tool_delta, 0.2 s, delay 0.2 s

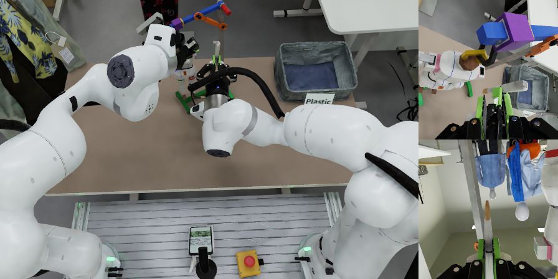R 16 816 709, 0 4 100, -100 -7 0, 12. L -61 738 670, 37 60 71, 72 -67 19, 25. Camera 1093, -1 89 45, 100 1 0

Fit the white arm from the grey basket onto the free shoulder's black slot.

R506541518488496492488 L500500499500500500499
